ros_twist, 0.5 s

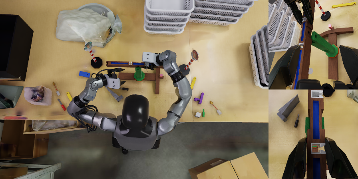R 332 -11 259, -4 65 -76, 100 3 -2, 24. L 245 95 302, 43 -77 -47, -82 -12 -55, 60. Camera -48 9 1340, 21 2 -98, 10 -100 0

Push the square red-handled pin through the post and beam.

right_twist: {linear: {x: 0.000, y: 0.000, z: 0.000}, angular: {x: 0.00, y: 0.00, z: 0.00}}
right_gripper: {position: 0.000}
left_twist: {linear: {x: -0.002, y: -0.002, z: 0.000}, angular: {x: 0.01, y: 0.00, z: -0.02}}
left_gripper: {position: 0.061}
